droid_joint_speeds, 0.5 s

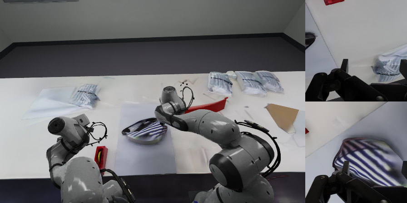R joints 33 2 -9 -121 0 123 -34, 505 -82 246, 0 0 -100, -83 56 0, 89. L joints 43 -39 -18 -154 -26 144 53, 421 478 342, 46 14 -88, 14 96 23, 89. Camera -47 33 1131, 65 -2 -76, -5 -100 -2

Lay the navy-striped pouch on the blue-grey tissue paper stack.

[0.00, 0.00, 0.00, 0.00, 0.00, 0.00, 0.00, 0.01, 0.00, 0.00, 0.00, 0.00, 0.00, 0.00, 0.00, 0.00]
